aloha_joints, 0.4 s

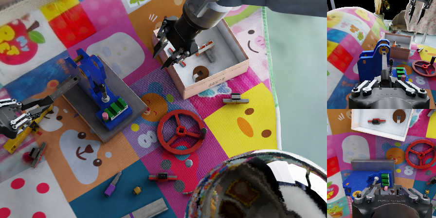R joints -119 -44 84 102 -131 19 49, 479 -92 236, 11 41 -90, -95 -21 -21, 29. L joints -7 -20 54 -88 -59 3 49, 513 181 178, 27 -82 -50, -95 -31 1, 20. Camera 33 93 1113, 35 -15 -92, -40 -92 0
[-0.117, -0.356, 0.934, -1.541, -1.025, 0.047, 0.854, 0.19, -2.071, -0.762, 1.467, 1.783, -2.290, 0.334, 0.863, 0.28]

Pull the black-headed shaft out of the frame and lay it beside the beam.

[-0.118, -0.349, 0.932, -1.541, -1.025, 0.043, 0.857, 0.00, -2.071, -0.762, 1.467, 1.783, -2.290, 0.334, 0.863, 0.28]
